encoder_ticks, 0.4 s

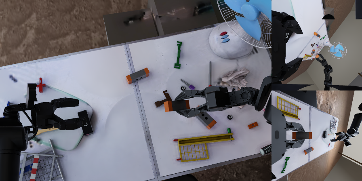R joints 29 -83 3 -119 -30 2 32, 371 -223 143, 28 65 -70, 96 -20 20, 36. L joints -35 32 -31 -67 26 35 -80, 465 96 131, -9 -92 -37, -81 -15 57, 107. Camera 150 21 1112, 32 -11 -94, -33 -94 0
2373,1100,2085,699,1702,2067,2416,36,1647,2407,1696,1289,2340,2443,1136,107

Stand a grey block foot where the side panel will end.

2301,1235,2142,697,1727,2033,2381,0,1655,2385,1742,1285,2412,2564,1153,107
